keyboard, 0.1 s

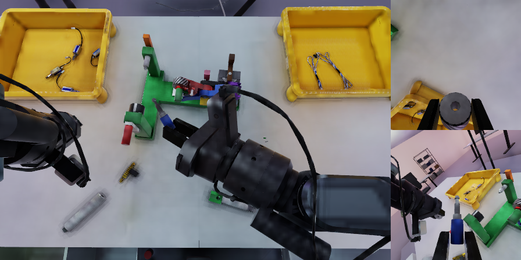R -42 361 112, -84 19 52, 53 53 66, 16. L -298 465 115, -17 97 18, -73 0 -68, 36. Camera 602, 0 96 29, 100 0 0

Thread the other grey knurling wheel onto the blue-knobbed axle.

R> x16 L> d4 s2 k1 q1 l1 x36
